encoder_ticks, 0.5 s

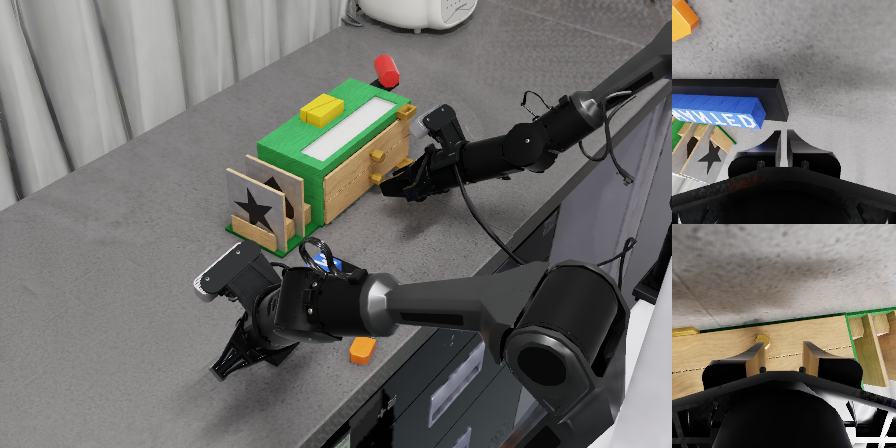R joints 37 95 -44 54 -22 -29, 390 -101 53, 83 20 -52, -14 98 15, 36. L joints 9 74 -42 -38 32 37, 322 273 78, 60 -24 -76, 11 97 -22, 5. Camera -188 752 806, 49 -60 -63, -78 -63 0
2473,3133,1545,2665,1796,1717,36,2150,2893,1572,1613,2417,2474,5

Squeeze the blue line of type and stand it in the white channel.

2465,3154,1410,2465,2085,1964,3,2162,2999,1542,1440,2454,2634,0
